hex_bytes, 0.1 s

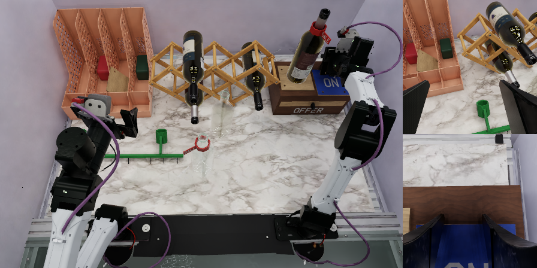R 487 791 744, 1 52 85, 100 0 -1, 46. L -217 601 418, 19 0 98, 98 0 -19, 86. Camera 941, 0 87 49, 100 0 0

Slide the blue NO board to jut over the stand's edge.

7C77FF7B2800800800787800800800800800800009
